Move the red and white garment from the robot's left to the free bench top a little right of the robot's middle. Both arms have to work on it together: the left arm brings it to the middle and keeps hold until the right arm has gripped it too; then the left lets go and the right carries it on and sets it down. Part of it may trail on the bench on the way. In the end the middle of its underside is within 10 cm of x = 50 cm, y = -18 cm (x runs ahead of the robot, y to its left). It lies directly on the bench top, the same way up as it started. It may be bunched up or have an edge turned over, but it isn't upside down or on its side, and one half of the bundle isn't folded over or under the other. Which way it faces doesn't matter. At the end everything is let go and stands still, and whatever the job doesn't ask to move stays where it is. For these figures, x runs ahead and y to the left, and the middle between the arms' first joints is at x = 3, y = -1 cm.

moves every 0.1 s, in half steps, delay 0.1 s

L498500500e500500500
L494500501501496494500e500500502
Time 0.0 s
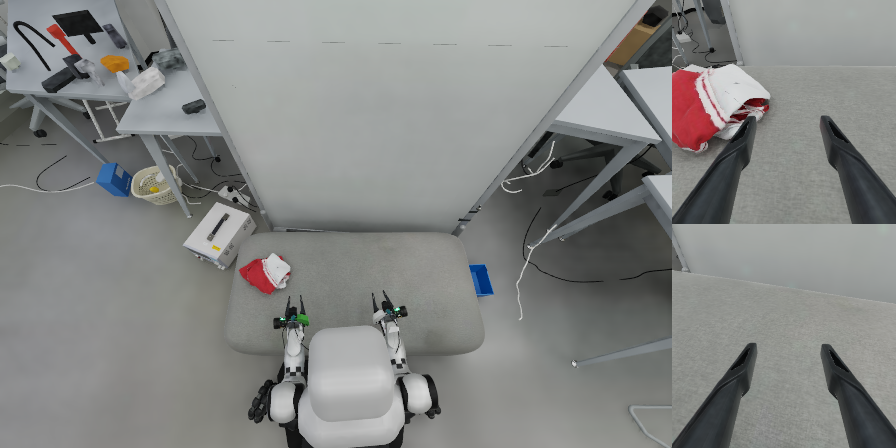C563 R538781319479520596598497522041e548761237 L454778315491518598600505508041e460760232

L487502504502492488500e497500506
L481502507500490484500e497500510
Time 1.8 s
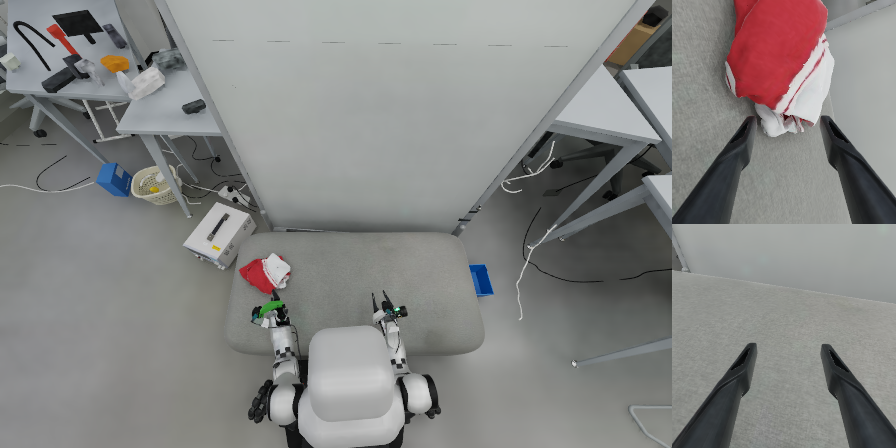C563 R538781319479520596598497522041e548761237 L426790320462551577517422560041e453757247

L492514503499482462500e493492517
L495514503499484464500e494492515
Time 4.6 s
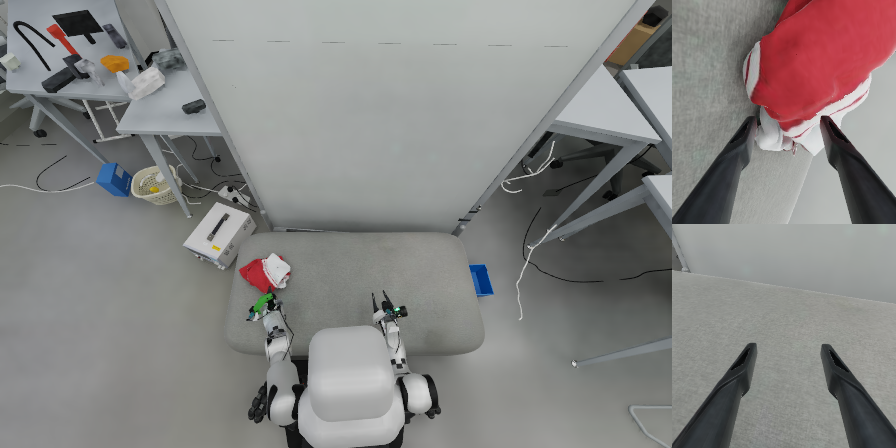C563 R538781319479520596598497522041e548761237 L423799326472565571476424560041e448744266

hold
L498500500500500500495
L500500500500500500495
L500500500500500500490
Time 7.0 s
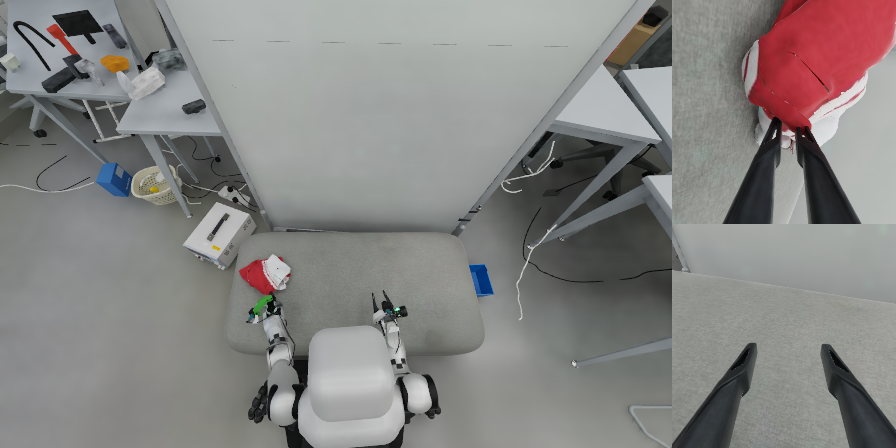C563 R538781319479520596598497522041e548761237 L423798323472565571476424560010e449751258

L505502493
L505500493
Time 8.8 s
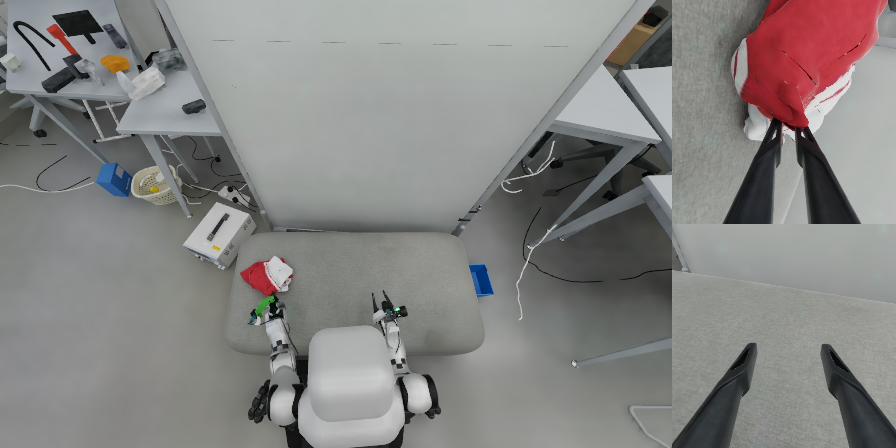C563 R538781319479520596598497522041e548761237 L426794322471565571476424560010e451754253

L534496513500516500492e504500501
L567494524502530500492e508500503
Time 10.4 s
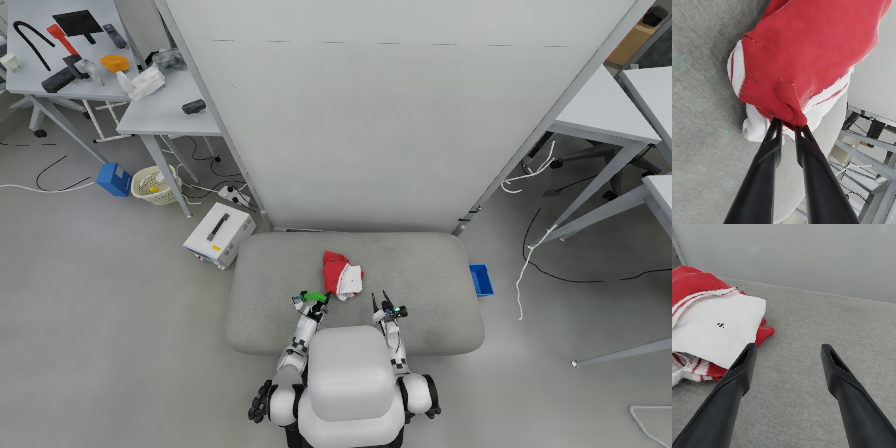C563 R538781319479520596598497522041e548761237 L488792322538564567531423556009e458755254

Re500500500
R497496504501502506500e500500502
R497492506502506514500e499500504
R493488509503506519500e499500506
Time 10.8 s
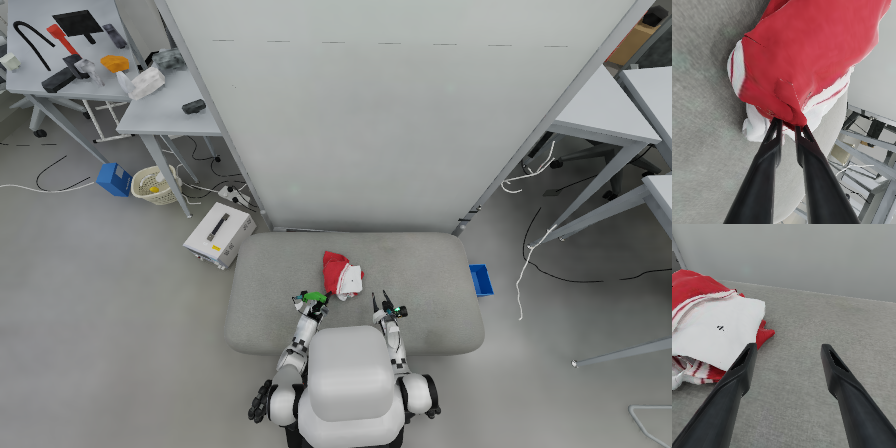C563 R538781320481519596598502519041e548761237 L488792322538564567531423556009e458755254

R490488511503508525500e497500508
R490486513500510528500e497500510
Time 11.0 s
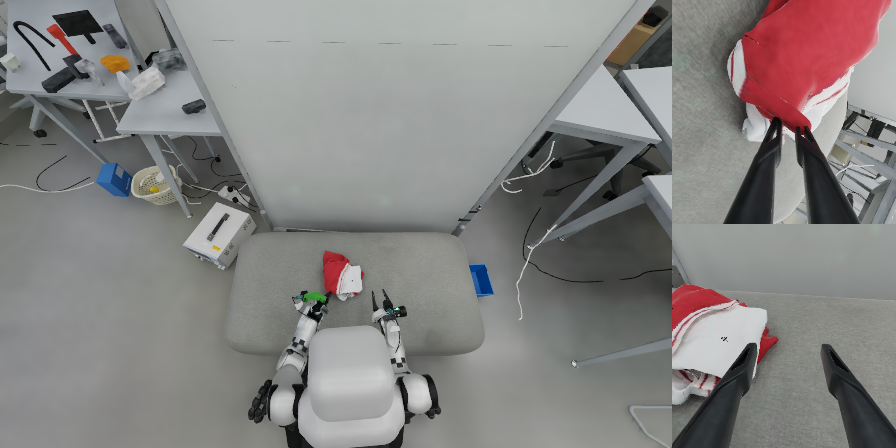C563 R537779321482516597598510516041e548761238 L488792322538564567531423556009e458755254

R490486513499512532500e497500510
R488488512499514538500e496500512
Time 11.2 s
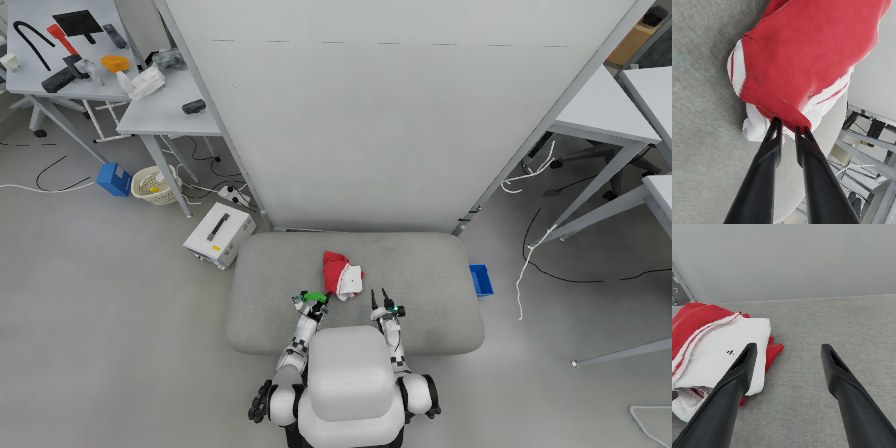C563 R537778322485515598597522511041e548761239 L488792322538564567531423556009e458755254

R488492512496514540500e496500514
R486496512492514541500e496498516
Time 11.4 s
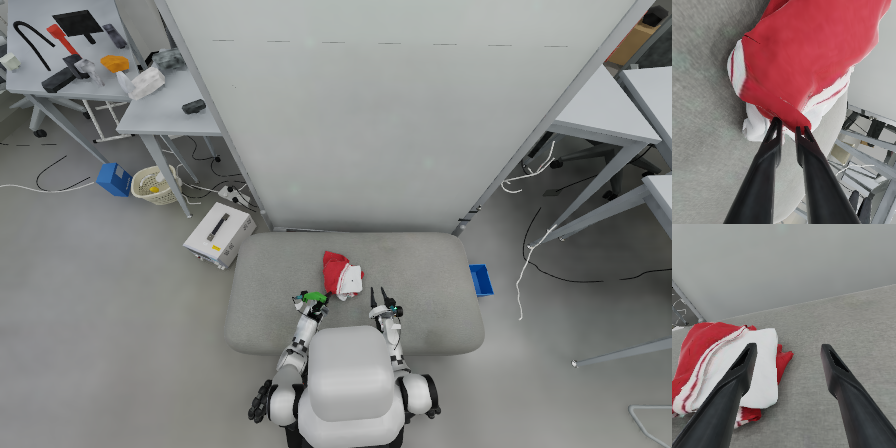C563 R536777323489514598593536505041e547761240 L488792322538564567531423556009e458755254

R484502512490514543500e496498516
R480506511486514544500e496498516
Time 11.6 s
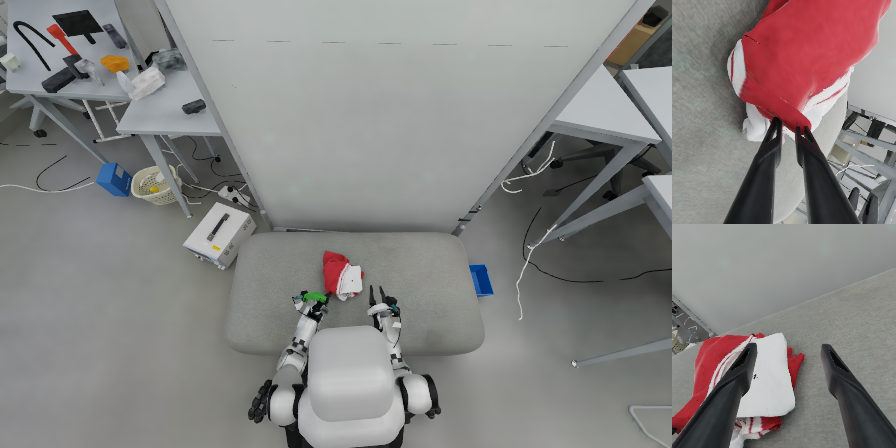C563 R535777325492516598586551498041e547760242 L488792322538564567531423556009e458755254

R478512509482512544500e496498516
R473516506480510542500e494498515
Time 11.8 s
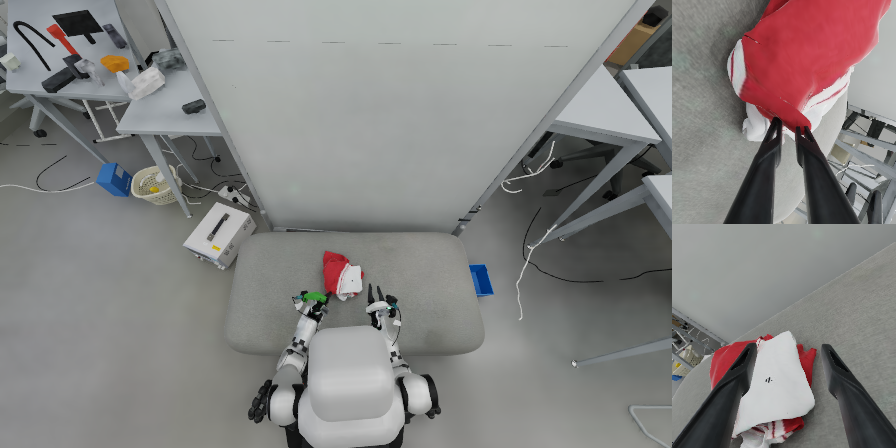C563 R533779326494522597576564490041e546760243 L488792322538564567531423556009e458755254

R469520502476510541500e494498515
R466522499472508538500e496498516
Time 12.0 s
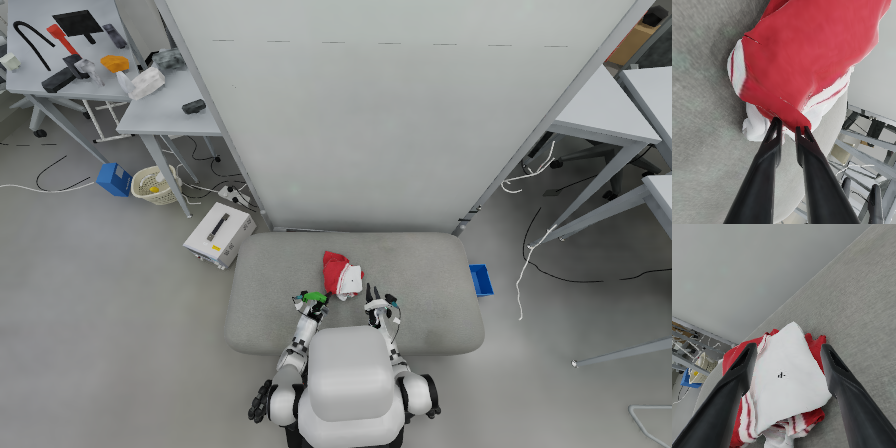C563 R530781326495530595564574480041e546760245 L488792322538564567531423556009e458755254

R462524495471504536500e496498514
R459524492471502534500e496498514
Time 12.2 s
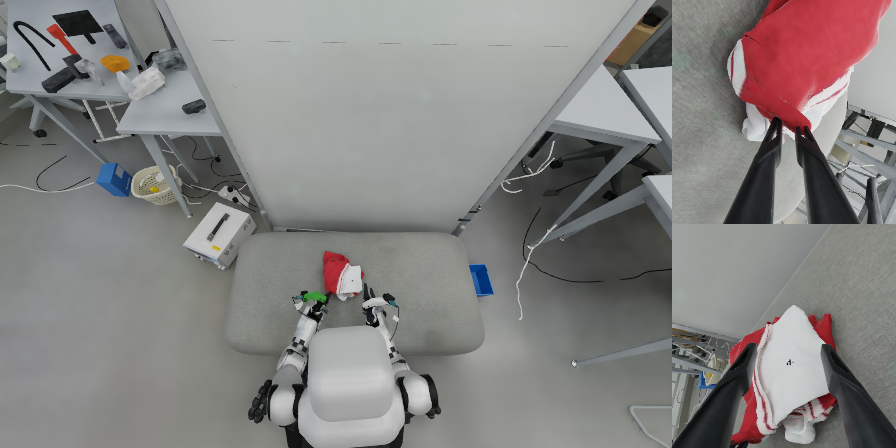C563 R527784325492540591553579470041e545760246 L488792322538564567531423556009e458755254

R457524488469500532500e496496514
R458522486470498528500e496496512
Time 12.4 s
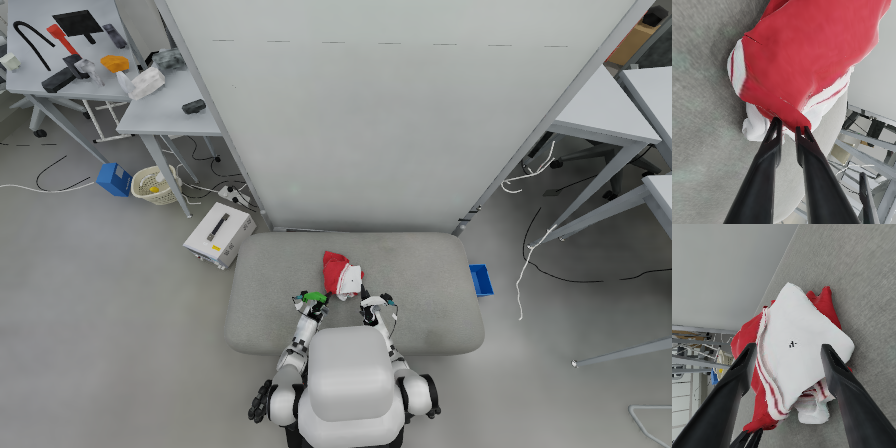C563 R523786324487549586543581461041e545759248 L488792322538564567531423556009e458755254

R458520484472498524500e496498512
R460516482473496522500e497498510
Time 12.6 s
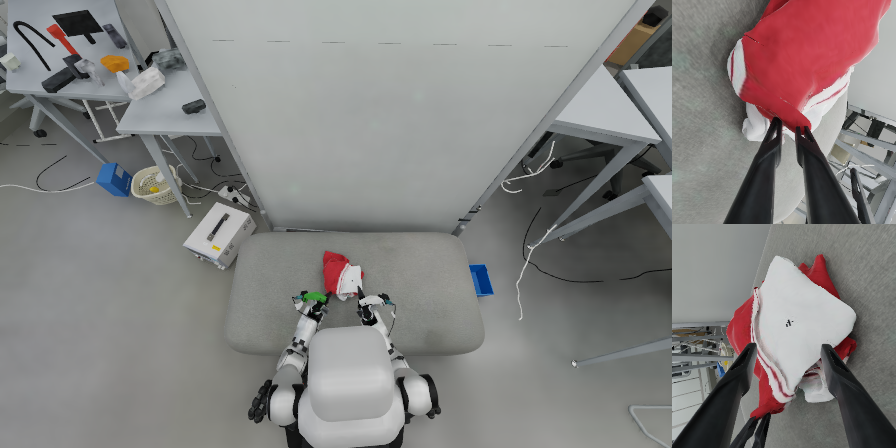C563 R519789322482556581535580452041e545759249 L488792322538564567531423556009e458755254

R464514483475494519500e497498510
R468510483480494515500e497498508
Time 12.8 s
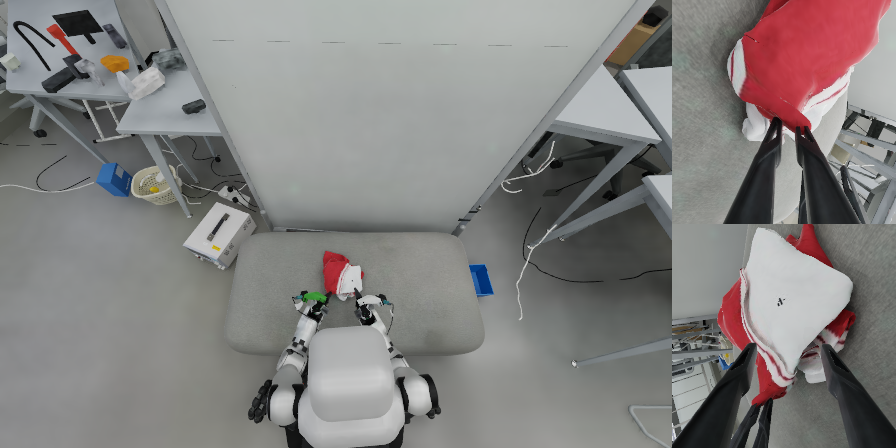C563 R515790320476562575530578445041e544759250 L488792322538564567531423556009e458755254

R472508486484496512500e497498506
R479506489489496508500e497498506
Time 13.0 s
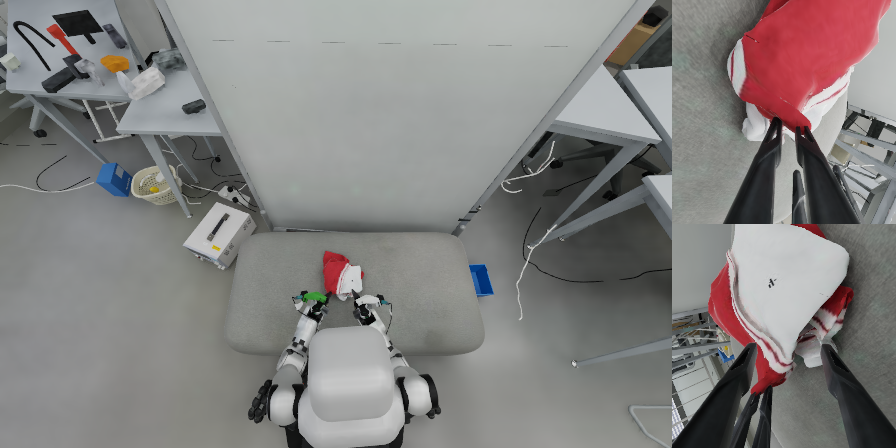C563 R512791319472565570527576441041e544759250 L488792322538564567531423556009e458755254

R487504492493498503500e499498504
R492500497e500500502
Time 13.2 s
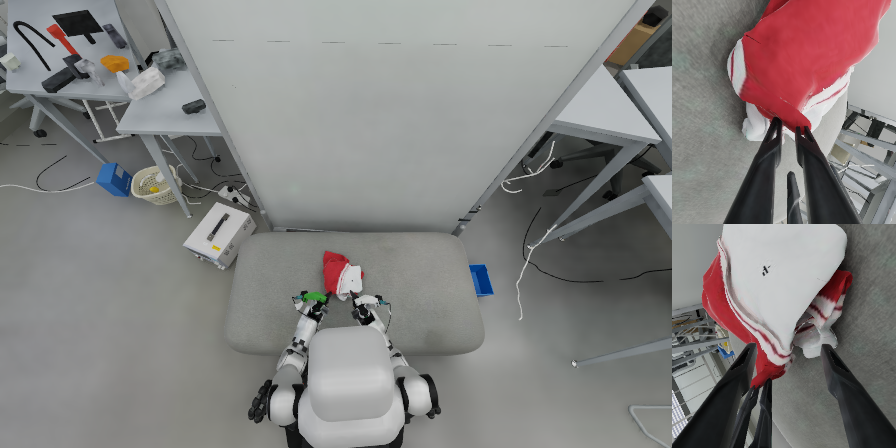C563 R511791318471567569526575439041e544759251 L488792322538564567531423556009e458755254

hold
hold
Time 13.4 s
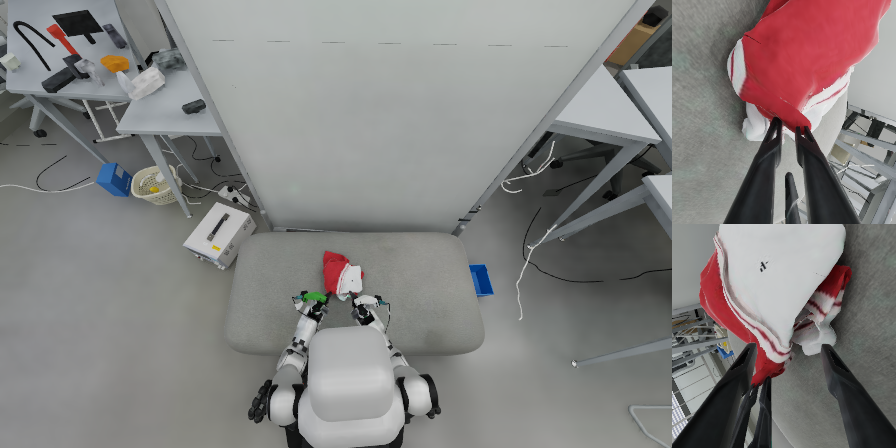C563 R511791318471567568526574438041e544759251 L488792322538564567531423556009e458755254

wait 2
R497504504e497498504
R494514511e492494515
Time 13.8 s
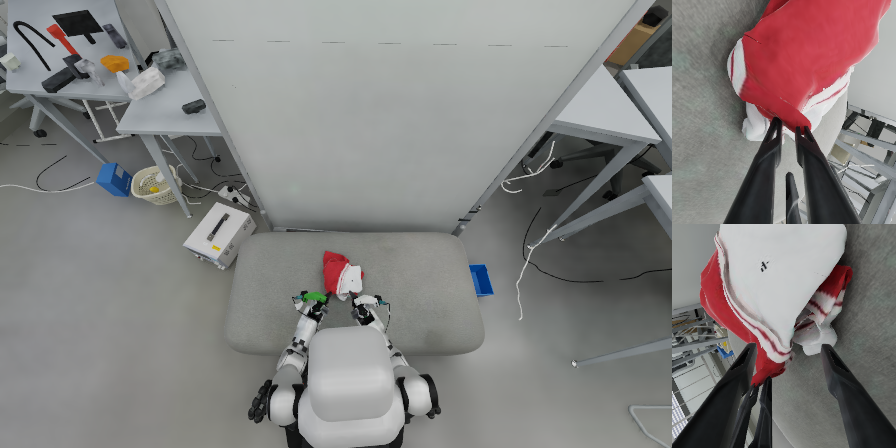C563 R511792318471567568527574438041e544758252 L488792322538564567531423556009e458755254

R491524521e484490524
R486528524e478486529
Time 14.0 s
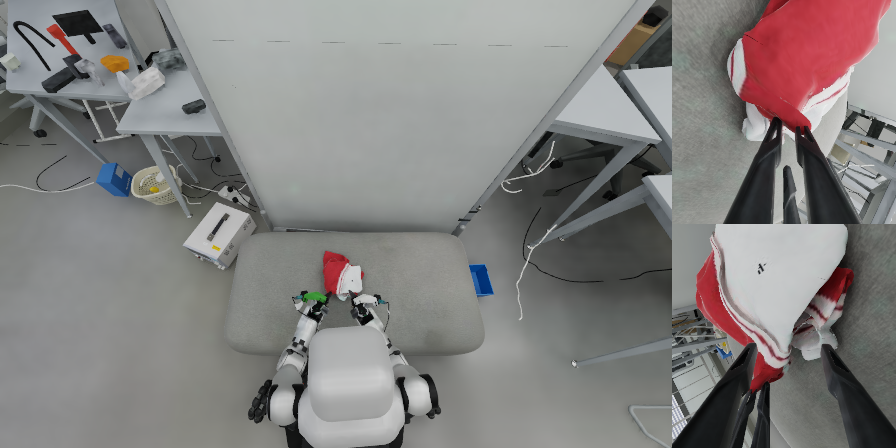C563 R510794320471567568527574439041e542757254 L488792322538564567531423556009e458755254

R489524521e480486527
R496514514e487490518
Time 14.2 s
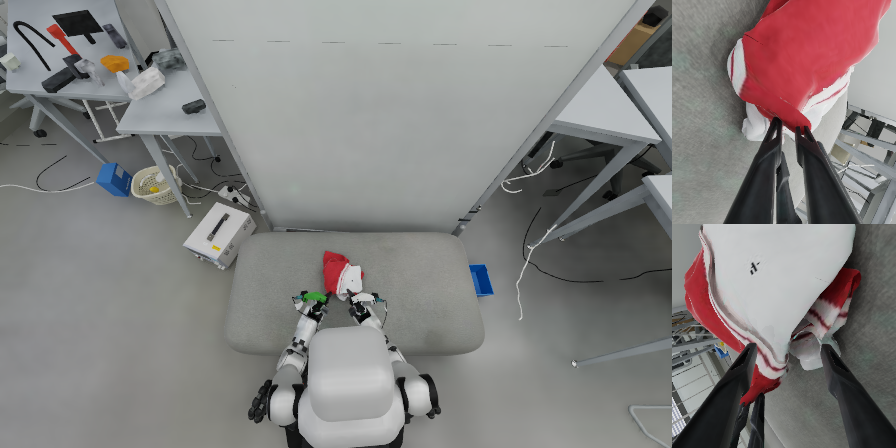C563 R508797322471567568528574439041e540756256 L488792322538564567531423556009e458755254

R499504508e495496507
R501500504
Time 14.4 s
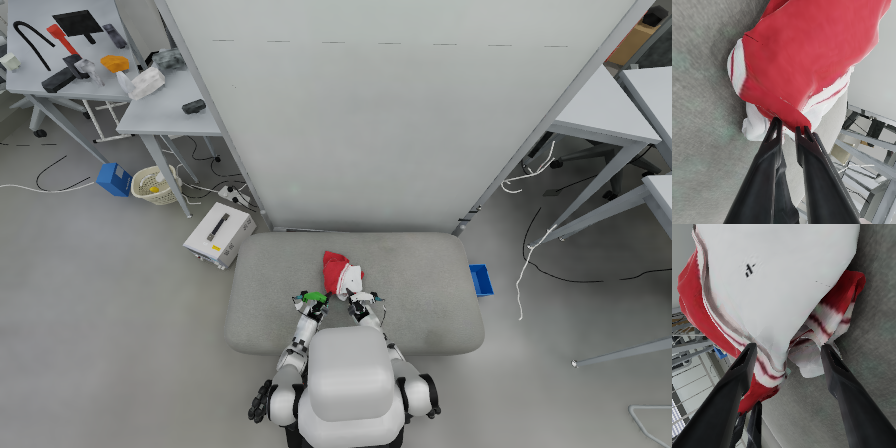C563 R508798323471567568528574439041e540756257 L488792322538564567531423556009e458755254

R504498503
R504498503
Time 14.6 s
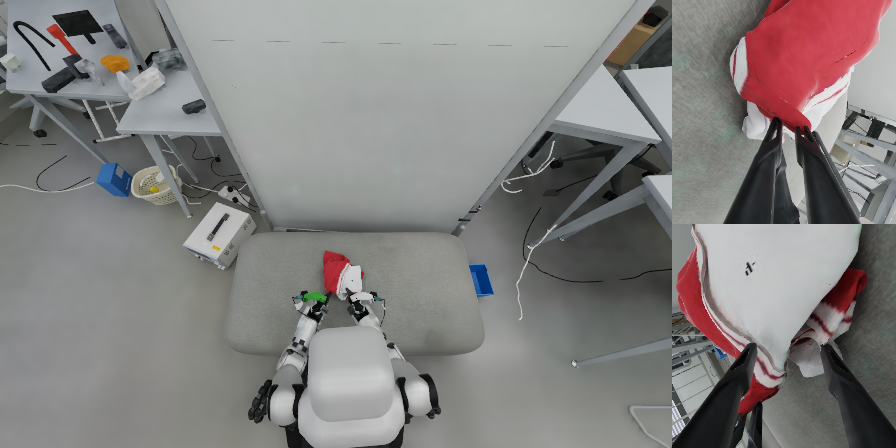C563 R508798323470567568528574439041e539756258 L488792322538564567531423556009e458755254

R504500503
R504500501
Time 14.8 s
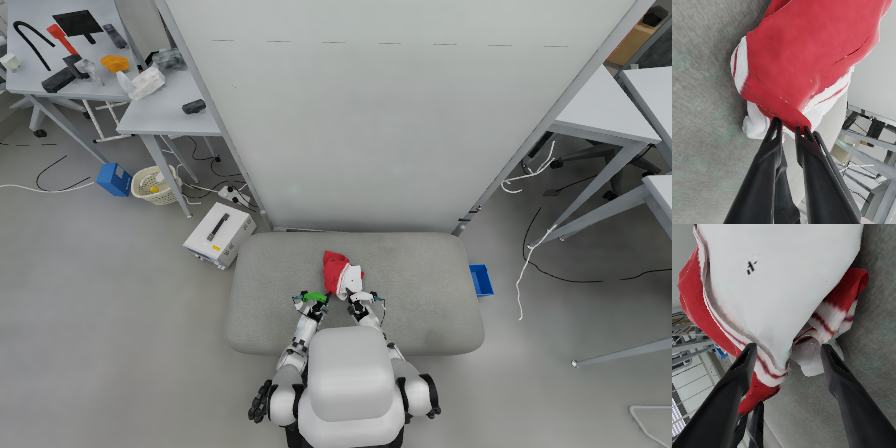C563 R508798323470567568528574439041e539756258 L488792322538564567531423556009e458755254

R504500503
R504500503
R504500501
R504500503
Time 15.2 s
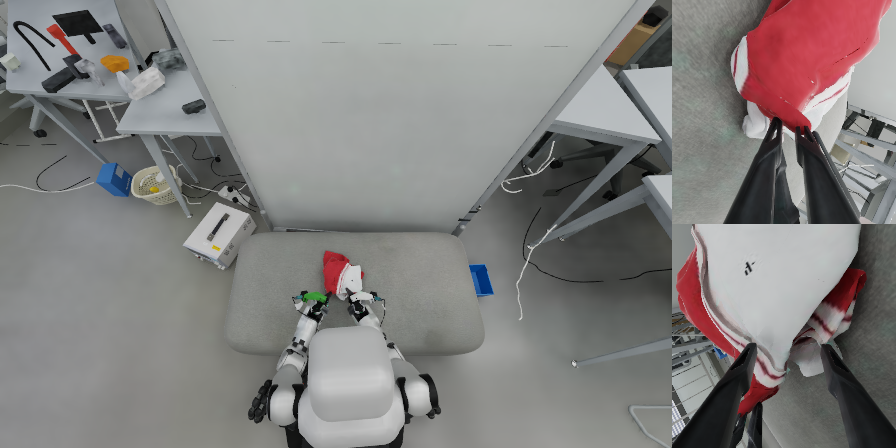C563 R508798323470567568528574439041e539756258 L488792322538564567531423556009e458755254

R504500501
R504500503
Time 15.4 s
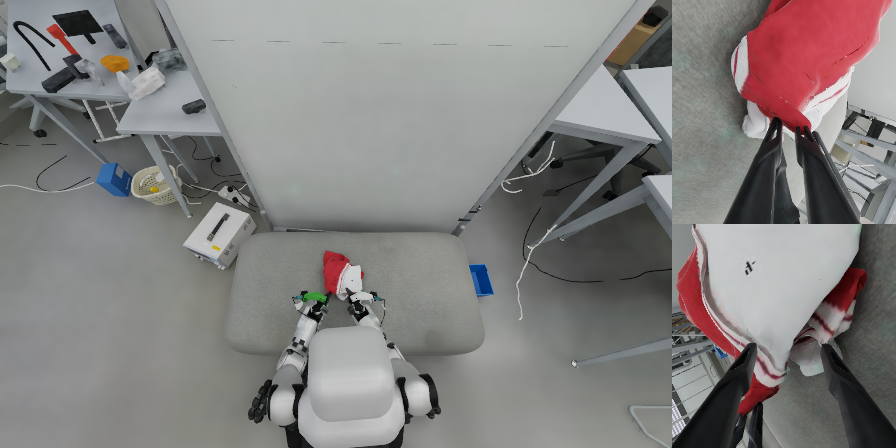C563 R508798323470567568528574439041e539756258 L488792322538564567531423556009e458755254

R504500503
R504500501
R504498503
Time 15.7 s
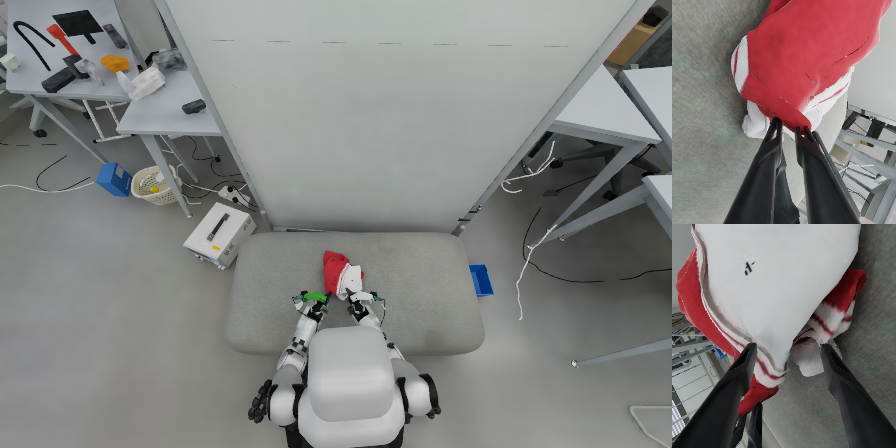C563 R508798323470567568528574439041e539756258 L488792322538564567531423556009e458755254

R504500501
R504500501
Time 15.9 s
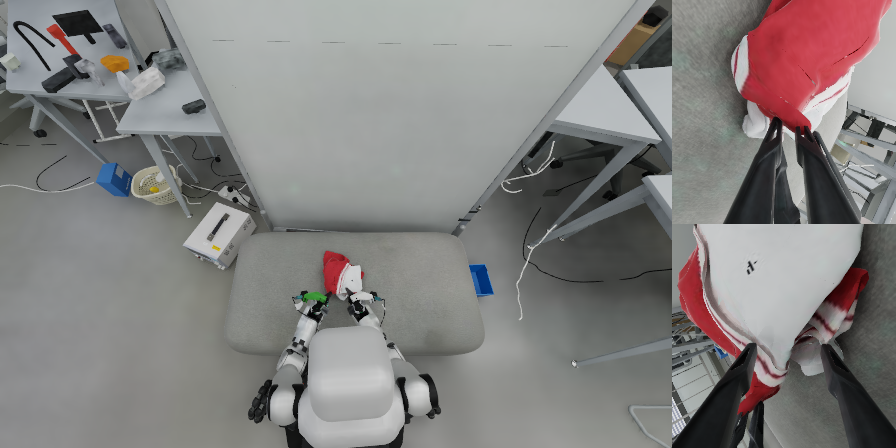C563 R507798323470567568528574439041e539756258 L488792322538564567531423556009e458755254

R504500501
R506502501
R506502501
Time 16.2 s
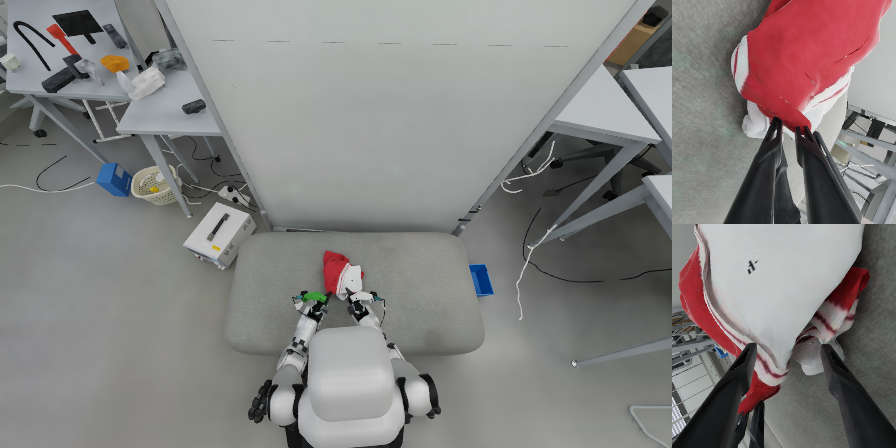C563 R508798323470567568528574439041e539756258 L488792322538564567531423556009e458755254

R506502501
R504502501
R504502501
R504500503
R504500503
R504500503
R504500501500500502460
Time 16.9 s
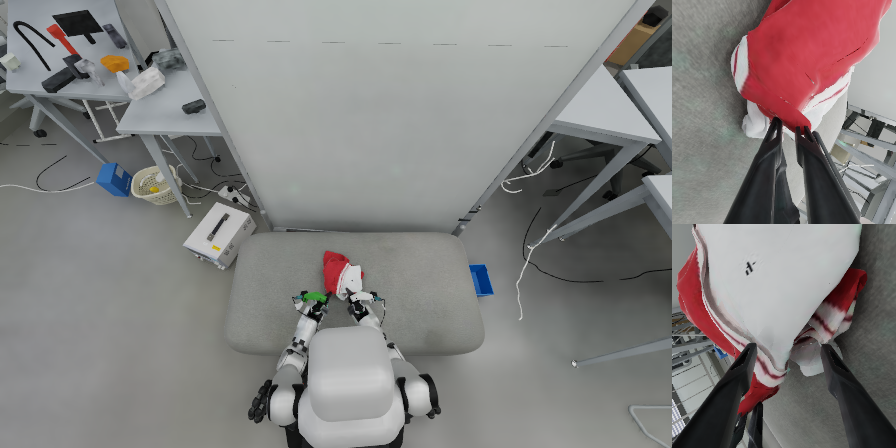C563 R508798323470567568528574439041e539756258 L489792322538564567531423556009e458755254

R504500503500500502460
R506500503500502500473
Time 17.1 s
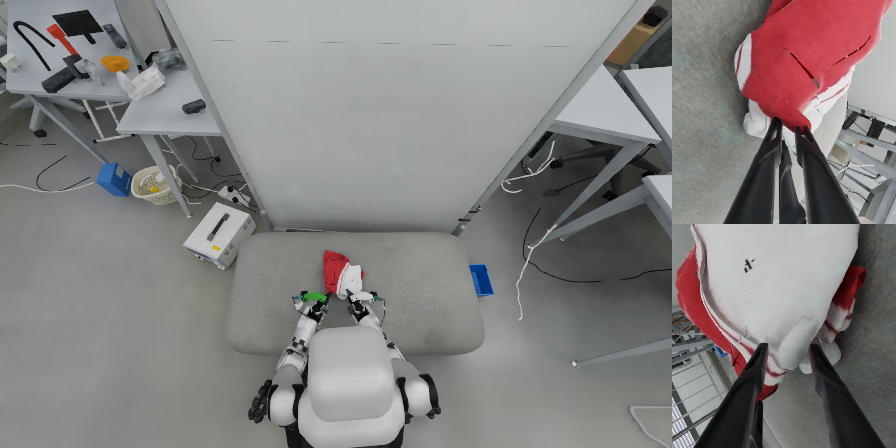C563 R508798323470567568528574439012e540756258 L488792322538564567531423556009e458755254

R504498503500502500489
R504498503500502500489
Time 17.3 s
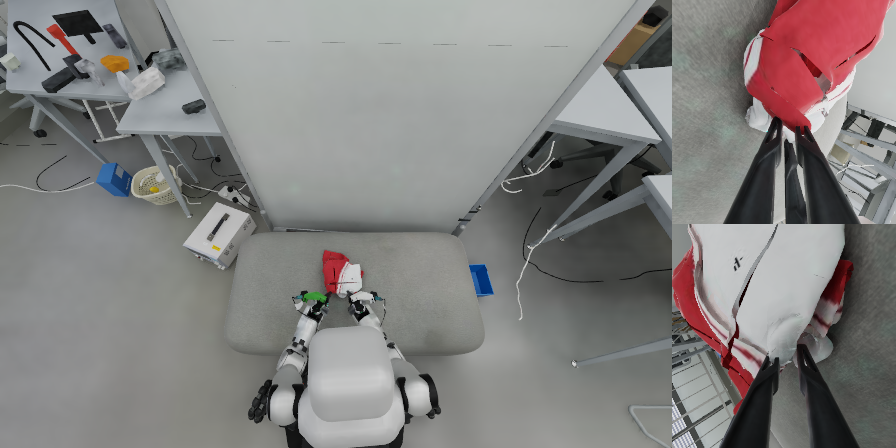C563 R508798323470567568528574439012e540756258 L488792322538564567531423556009e458755254

R504498503500502500489
R504490501
